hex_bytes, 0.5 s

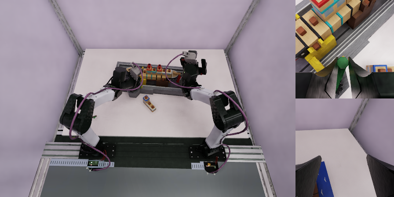R 283 721 632, 48 -3 87, 81 -36 -46, 85. L -61 824 560, 69 45 57, 64 0 -77, 18. Camera 935, -1 88 48, 100 2 0

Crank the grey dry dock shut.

80080080080080080003480D7CD8168097E080299C
